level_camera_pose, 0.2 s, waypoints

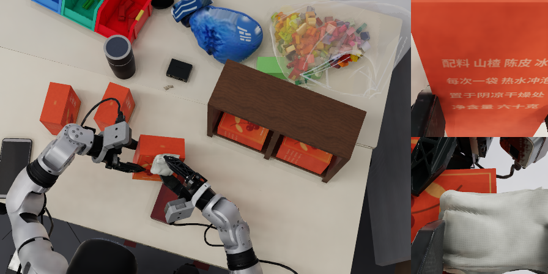R -83 1192 294, -77 1 64, 24 -92 31, 57. L -142 1248 327, 83 55 -11, 4 -25 -97, 49. Camera 1392, 0 96 29, 100 0 0
R479798323423501564524408531057 L464812332583555489504475403049

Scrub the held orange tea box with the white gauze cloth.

R484797318422512562523414546017 L468813333584555500496507400006
